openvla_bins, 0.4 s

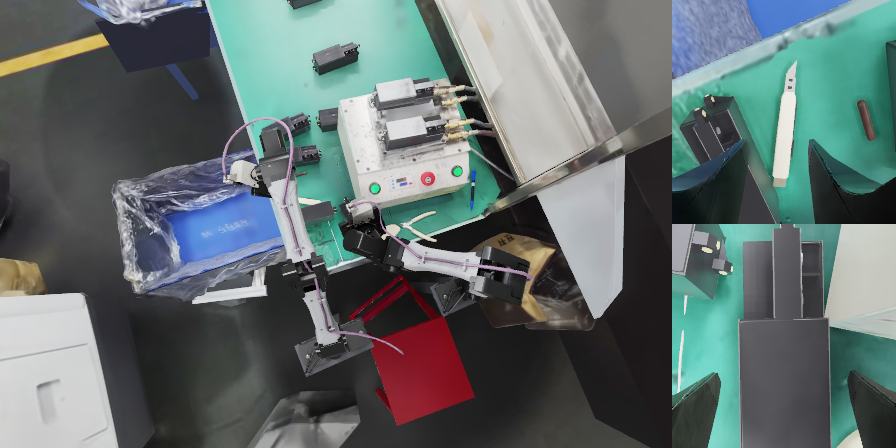R 68 3 1071, -31 -55 77, 90 -43 6, 76. L -170 -99 1011, -41 12 91, 6 -99 16, 36. Camera 1117, 0 -16 -99

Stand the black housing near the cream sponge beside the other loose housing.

128 129 131 128 128 128 98 128 128 128 128 128 128 102
